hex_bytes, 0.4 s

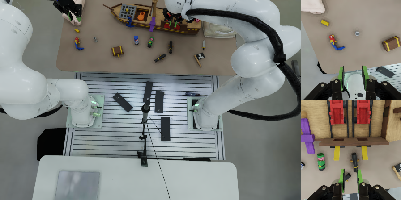R 142 839 682, 0 100 0, 98 0 -18, 26. L -389 751 639, 0 100 0, 98 0 -20, 38. Camera 1003, 1 97 25, 100 -1 0

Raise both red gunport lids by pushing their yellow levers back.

87F80296F7FA80B8006688008008008008008008F0
